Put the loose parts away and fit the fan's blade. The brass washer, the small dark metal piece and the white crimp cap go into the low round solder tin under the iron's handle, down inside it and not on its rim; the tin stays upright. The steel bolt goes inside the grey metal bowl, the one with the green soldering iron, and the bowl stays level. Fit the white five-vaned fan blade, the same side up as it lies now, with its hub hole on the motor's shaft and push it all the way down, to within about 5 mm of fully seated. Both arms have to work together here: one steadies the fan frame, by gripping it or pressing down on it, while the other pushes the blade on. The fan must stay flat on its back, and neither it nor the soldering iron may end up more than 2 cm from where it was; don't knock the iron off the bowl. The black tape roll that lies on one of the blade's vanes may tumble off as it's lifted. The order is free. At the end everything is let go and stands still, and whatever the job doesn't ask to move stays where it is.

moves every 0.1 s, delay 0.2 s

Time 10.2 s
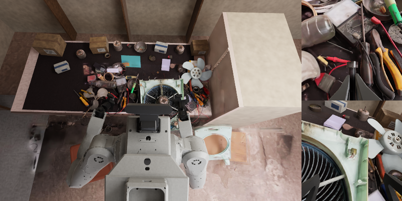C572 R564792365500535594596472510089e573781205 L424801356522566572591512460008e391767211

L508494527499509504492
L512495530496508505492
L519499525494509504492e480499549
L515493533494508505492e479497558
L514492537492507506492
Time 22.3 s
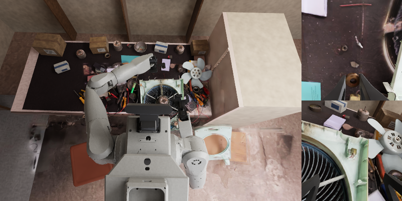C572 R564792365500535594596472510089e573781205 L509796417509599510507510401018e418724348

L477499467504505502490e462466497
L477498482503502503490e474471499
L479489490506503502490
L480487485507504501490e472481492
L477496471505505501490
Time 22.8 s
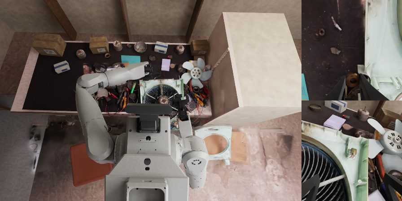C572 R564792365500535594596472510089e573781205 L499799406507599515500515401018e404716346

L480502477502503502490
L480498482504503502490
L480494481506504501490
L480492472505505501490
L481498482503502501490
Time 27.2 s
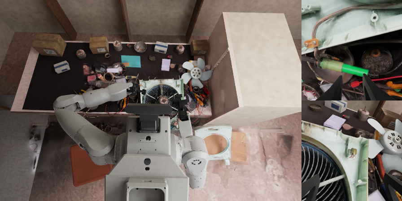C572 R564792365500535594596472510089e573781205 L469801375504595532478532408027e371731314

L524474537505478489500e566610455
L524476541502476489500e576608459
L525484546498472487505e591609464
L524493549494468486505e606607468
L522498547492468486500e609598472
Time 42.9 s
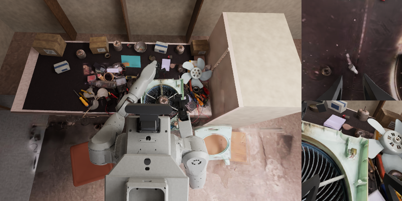C572 R564792365500535594596472510089e573781205 L514821417502600501519500402027e460767321

L501507500
L501508499
L502508499e499499502
L503505499e499498502
L501502499500500500472
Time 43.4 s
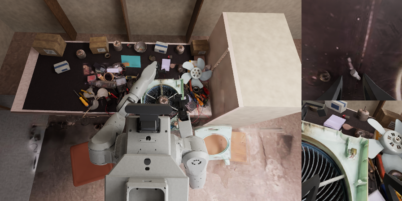C572 R564792365500535594596472510089e573781205 L513825417501600501519501402027e461766321

L500502499500500500472
L501502499500500500484
L501501500500500500494
L500502500500500500494
L500501500500500501494
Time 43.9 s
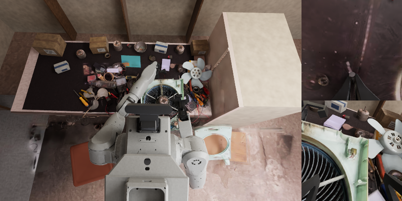C572 R564792365500535594596472510089e573781205 L514825417502600501519501402006e461766322

hold
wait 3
L500488499
L500475499
L500456500505500498494
L496443504511500496494
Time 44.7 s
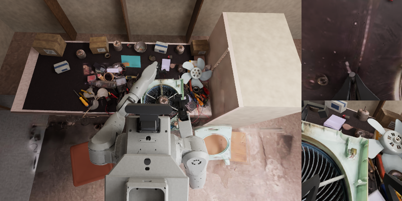C572 R564792365500535594596472510089e573781205 L514824416501600500519500402006e460766321

L489441498516500495494
L484447491518500495494
L478467479512500498494
L474482473506500501494e475519473
L473488475504499502494e482517473
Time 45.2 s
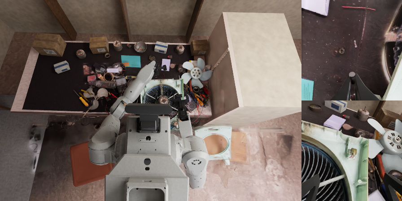C572 R564792365500535594596472510089e573781205 L511797413508597523519521404006e446772316

L476494474504500501494
L479498469503501501494
L473499471504500502494e485518465
L469501471504499502494e491519460
L473502469503500502494
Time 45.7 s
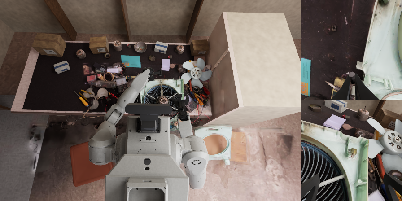C572 R564792365500535594596472510089e573781205 L500794402504596529519528406006e436779305

L481503465502501501494
L477501469503501502494e497515459
L469498473504499503494e503516455
L473500470504499502494e504515453
L483503464502501500494
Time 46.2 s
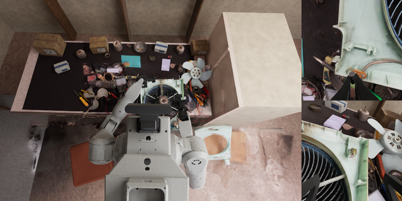C572 R564792365500535594596472510089e573781205 L484794390499593536519535408006e430786287

L479503467502501501494
L473500472504500502494e497507456
L470506475501500503494e504506459
L478516471496500502494
L490518472493501501494
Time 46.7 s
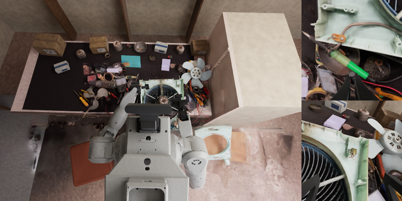C572 R564792365500535594596472510089e573781205 L469795376494591542518542411006e427790267

L490522485492500502494e507502487
L491524496491500503494e513502497
L497525497491500502494
L504518496493501500494
L501512499
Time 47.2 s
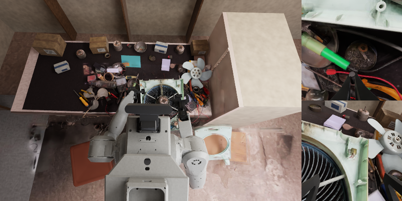C572 R564792365500535594596472510089e573781205 L465807368491595530516531406006e430791258

L500510501
L499509502e510502494
L499508500e511502494
L502507499
L502506500
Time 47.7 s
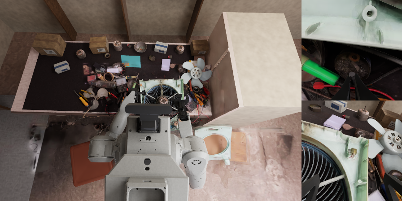C572 R564792365500535594596472510089e573781205 L465814368491596525515526405006e432792258

L500506501
L500506501
L500504500
L500500500500500500514
L501498501500500500510e506501498
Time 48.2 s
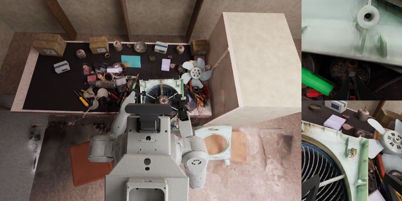C572 R564792365500535594596472510089e573781205 L466818368491596525515526405006e434792256

L501497501501500499508e506501499
L502498500
L500498500
L498498501
L499498501
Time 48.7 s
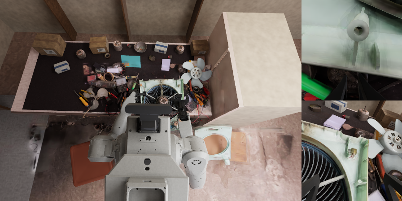C572 R564792365500535594596472510089e573781205 L467818367492596525515526405015e436792255

hold
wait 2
R507497508500500501500 L500487500
R514495517499500502500 L500474500
R520491525499500502493 L501463503504501498500
R522489528500500502493 L502460507508501496500
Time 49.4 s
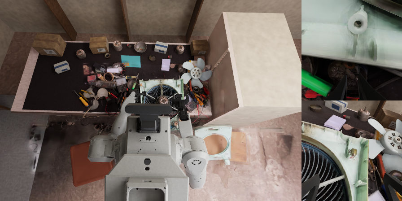C572 R566792366499536593596474511089e574782208 L467814366492597524515525404015e436792255

R516491523500499502500 L502469503507501496500e505501497
R517494523499500503500 L507472505509502495500e509501496
R519495525499500503500 L514471509511502492500
R516496522 L514476507509502493500
R519494524500500502491 L519482512501503491506
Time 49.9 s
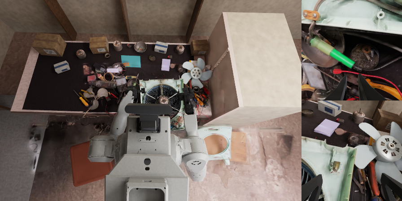C572 R574788377497536593597478512082e578785219 L467799370499593537515537408015e436792257

R520497526499499503491 L524487518494505489506
R517499521498499502495 L521489519495504491500
R520497523499500502496 L523489522496504491500
R519498525499499503500 L527497521494505489500e506496533
R517502522 L522501518494504491500e499495528
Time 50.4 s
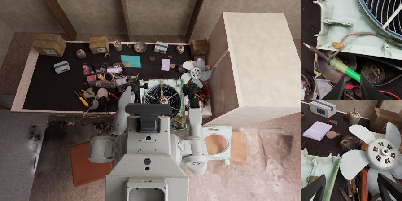C572 R583787388495538593598482512072e583787231 L477791376516592536515534407020e442792265

R519500523500500502495 L521497521495504491505
R520501525500500503495 L524498523494505489505
R517503521 L522501518494504491500e497493528
R519502523500500502500 L527497519495504491500e492492531
R519503525499499503500 L524498521494505490500
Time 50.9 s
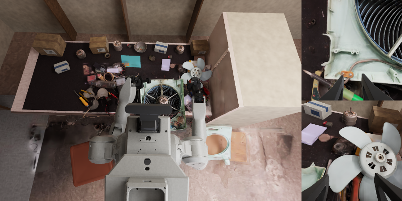C572 R592789398493540592598487513063e587787241 L489791385535591523512520403024e446790278

R518505522 L513500523495502492500
R518502522500501502491 L520499520495503492505e495490527
R515504520500500502491 L527499515495505491505e490489528
R515507519499500502495 L518502517495504494500
R511503513 L503500518497501497500
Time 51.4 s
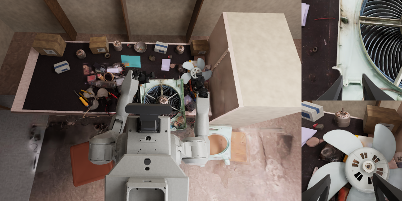C572 R601792409491540591599491514054e590786252 L505791392553584508504506400028e445786291

R508501511501499501500 L509503511498501497500e489493515
R506502510500499502500 L512505506498501497500e484494512
R507504509 L507508504
R506501508 L497507508
R504500507 L503505506499500500500e488495509
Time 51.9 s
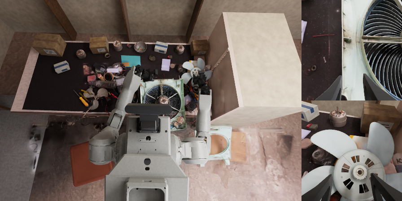C572 R605794413490541591599493514054e592786258 L509792397558582504503503400028e442782299

R504501506 L506504504e485494510
R504501506500500501500 L503505504498500500500
R504501506 L498504509499499500500
R502500504 L501504504
R501499503 L502501501e489497504
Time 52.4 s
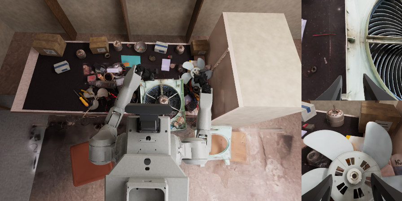C572 R608795416490541590599494514054e593785261 L510795399558582503503501400028e439781302

Le489497503
L498500501
L494499504
L498500501
hold
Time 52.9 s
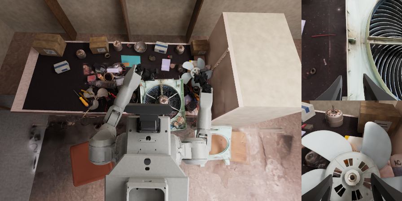C572 R608795417490541590599494514054e593785262 L511795400558581502503500400028e437780303

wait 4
R500505504 L500507501
R500509508 L500512501
R499511509 L501514500
R500508506 L501512499e491499499
R501506504 L501510499e488498500
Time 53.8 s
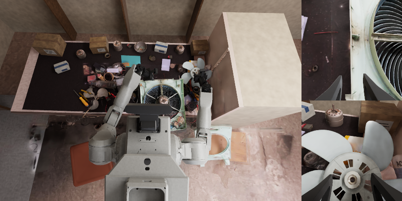C572 R608798419489541591599495514054e593785263 L510797401558582503503501400028e436779303

R501507503 L498509500
R500508503500500499500 L494507505
R500508504 L498507503
R500507503 L501507501
R500504502500500499460 L501504500501500499471e494499500
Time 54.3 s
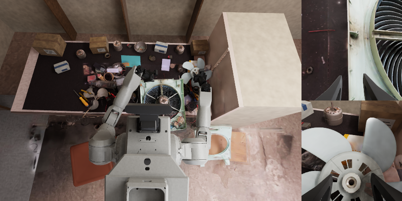C572 R608801421489541591599494515054e593785265 L510802400558581502503500400028e434779303

R500501501500500499460 L500502500500500499471e494499500
R500500500500500499460 L499502499500500500484
R500500500500500500475 L498501499500500501493
R500500500500500500475 L498501499499500501493
R500500500500500499475 L498501499499500501492
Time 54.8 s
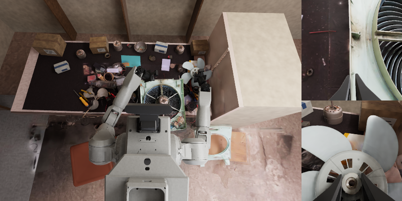C572 R608802421489541591599494515027e592785266 L511803401559581503503501400008e433779303

L498501499
L498501499
hold
hold
R501493505
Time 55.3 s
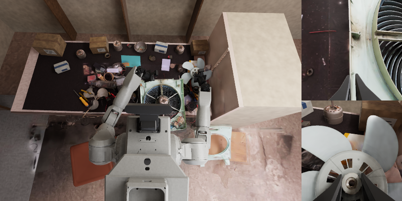C572 R608802421489541591599494515027e592785266 L511803401559581503503501400008e433779303

R502485510
R503477514
R503472516
R502467515
R502465512
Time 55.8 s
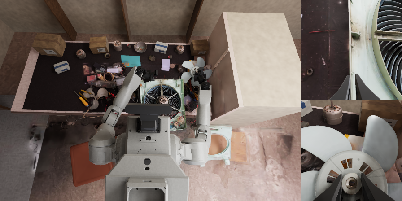C572 R608799425489543590599493515027e593784269 L511803401558581503503501400008e433779303

R500457507
R499451503
R498449501
R498452500
R499470500
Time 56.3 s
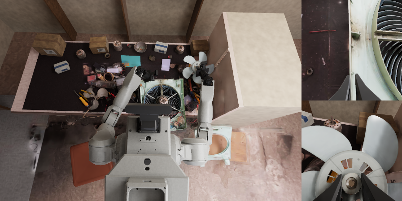C572 R608781427490543590599493515027e595782274 L511803401558581503503501400008e433779303

R499486501
R500497500
hold
R500498500
R500498500
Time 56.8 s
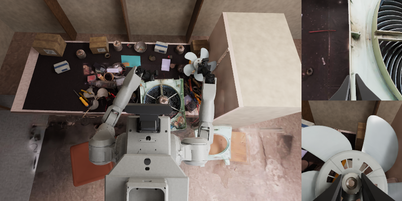C572 R608774428489542590599493515026e597781275 L511803401558581503503501400008e433779303

R500498500
R500498500
hold
R493498490500498500490
R485497481499496500490
R478496473499493500490
R477501469498493500490
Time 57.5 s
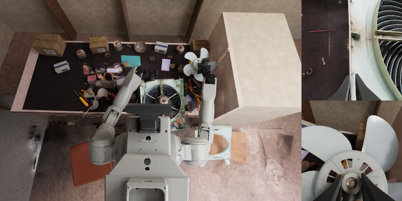C572 R606772426488541590598493516026e597781274 L511803401558581503503501400008e433779303

R477501468498493500490
R477499469498493499490
R476499468498492499490e514497473
R476497469498492500490e515495474
R486499479498495499490
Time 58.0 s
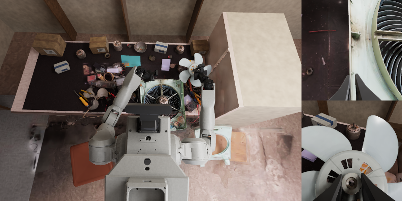C572 R594771410475543587595494530026e600782261 L511803401558581503503501400008e433779303

R485501479498496499490
R481499475499495499490
R475497469499492500490
R484501479498495500490e512493483
R486502480498496499490e513492484
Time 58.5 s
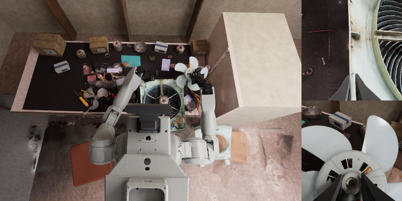C572 R584769398466545583591495540026e605780252 L511803401558581503503501400008e433779303

R483500476498495498490
R476496470499492499490
R483500479498494500490
R484503479498495500490
R481502476498495500490
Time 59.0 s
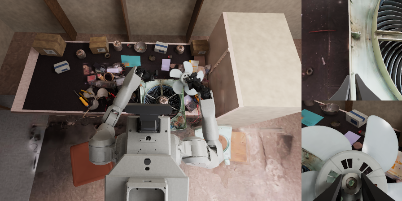C572 R574769387458547578587495549026e609777243 L511803401558581503503501400008e433779303

R474498471499493500490e514489481
R482500480499495500490e515488487
R484503480499495499490
R480503477498494499490
R472500472499492499490
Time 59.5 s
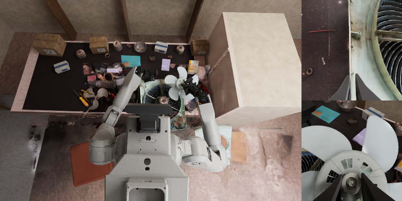C572 R567769378452549573583497556026e613774236 L511803401558581503503501400008e433779303

R480500481499495500490
R482502481499495500490e511490491
R479503478499494499490e514488491
R472501472498492499490
R481501481499495500490
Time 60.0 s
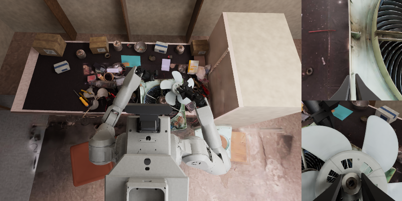C572 R556769367446550567576497564026e616771231 L511803401558581503503501400008e433779303

R481502482499495500490
R477503478498494500490e511490495
R471501473498493500490e514488496
R481501481499495500490
R484507485500496499490
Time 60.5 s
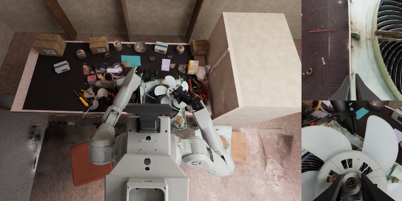C572 R545769358439552560570499571026e620767228 L511803401558581503503501400008e433779303

R482511486500496499490
R478512483499495500490
R482508486499496500490e507494500
R491510494e508494502
R496512499
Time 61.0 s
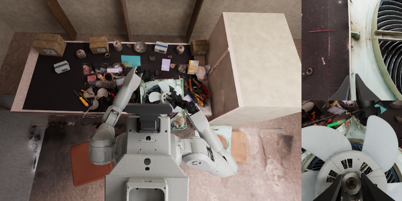C572 R535773350435553554564500577026e622765227 L511803401558581503503501400008e433779303

R499512502
R499510502
R499509502
R498507501
R499507502e503498502
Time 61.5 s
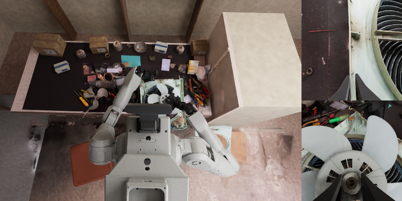C572 R533779348434554553563500578026e624763227 L511803401558581503503501400008e433779303

R499508502e504498503
R499505502
R500502501
hold
hold
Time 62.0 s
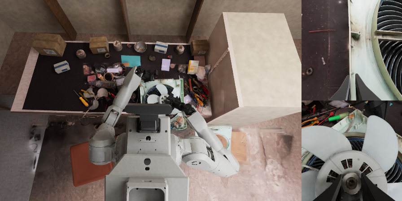C572 R532782348435554553563500577026e624763227 L511803401558581503503501400008e433779303

hold
R499502502501500500490
R499505503502500500490
R499505503
R500506501
R500507501
R500507501
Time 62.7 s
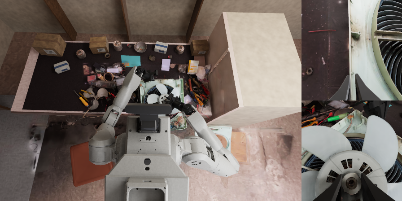C572 R532783349434553554563499578026e624763227 L511803401558581503503501400008e433779303

R499506501
R499506502
R499507502
R500505502
R500506501
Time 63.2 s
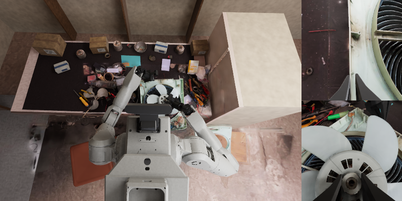C572 R532785349434553554563499578026e624763227 L511803401558581503503501400008e433779303

R499508501
R499508502
R500510502
R500510501
R500509501
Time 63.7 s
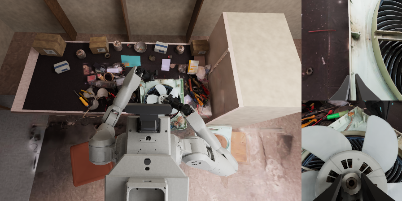C572 R531788350434552554563499578026e623764228 L511803401558581503503501400008e433779303

R500509501
R500510501
R500510501
R501510502
R501507501
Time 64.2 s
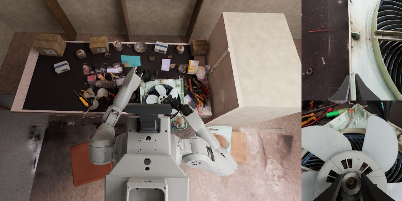C572 R531791350434552554563499578026e622765228 L511803401558581503503501400008e433779303

R501505501
R501506501
R501505501
R502505500
R502506500
R501506500
R501505500
R502505500
R500500500500500500490
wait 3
R500501500500500500521 L500500500500500500520
R500501500500500500521 L500500500500500500520
R500501500500500500519 L500500500500500500517
L503500501
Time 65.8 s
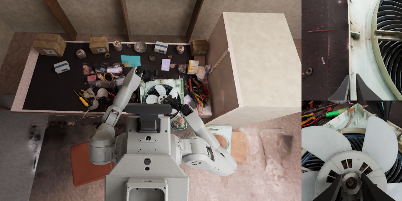C572 R530791351434552554563499578035e622765228 L511803400558581502503500400017e433779303

L504500500
L503500500
hold
R501493499 L501492500
R502486498 L501483500
R505475501 L495473500
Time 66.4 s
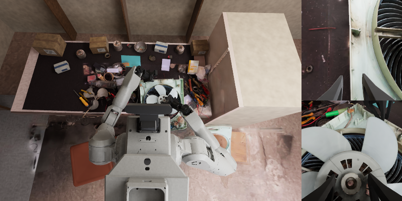C572 R530792351434552554563498578045e622765228 L510803401558581502504500400026e432779304

R506468504 L491465501
R506470506 L487467501e476489511
R504475506 L485472502e474488511
R502484504 L488484502
R501493502 L494494503
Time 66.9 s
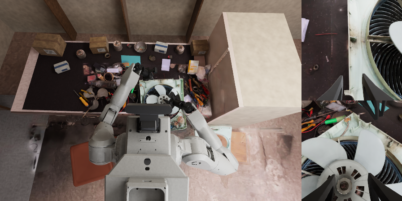C572 R533779353434552555563498578045e624764230 L508790400559581501503500400026e428776307

hold
R499500498 L503501497
R499500498 L501501498
R499500498
hold
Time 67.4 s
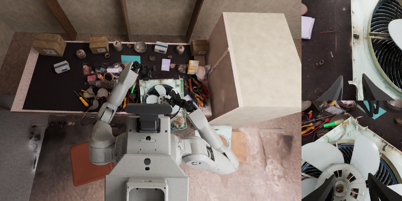C572 R534777354434551555563498577045e624764231 L505788401558581503504501400026e424775308

hold
hold
hold
hold
hold
